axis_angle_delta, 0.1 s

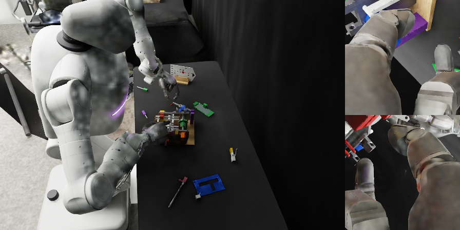R 294 -27 145, 16 78 -60, -98 17 -4, 28, tips -46 -76 197, -43 -112 197, -24 -78 97, -5 -82 91, 16 -87 80. L 373 197 97, 1 -70 -71, 78 45 -43, 32, tips -46 74 197, -45 116 197, -25 77 99, -5 79 94, 14 83 85. Camera 259 -829 1058, 8 68 -73, 99 -12 0

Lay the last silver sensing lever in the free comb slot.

right position: 0.0 0.0 0.0; rotation: -0.13 -0.98 -0.14 0.1; gripper: 3.1; thumb: 0.0 -0.1 0.0; index: 0.0 0.1 0.0
left position: 0.1 0.6 -0.9; rotation: 0.40 -0.67 0.63 3.3; gripper: 3.1
